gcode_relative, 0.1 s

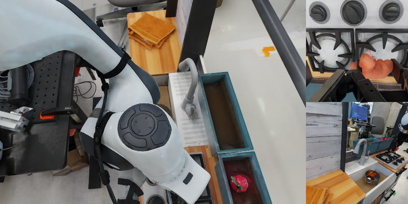R 649 -328 124, 19 -14 -97, -1 99 -14, 50. Camera 589 -370 701, 2 45 -89, 100 -6 -1

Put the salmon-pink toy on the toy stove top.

G91 G1 X-0.7 Y-14.0 Z-0.8 A0.0 B-0.3 C-1.7 S10.2
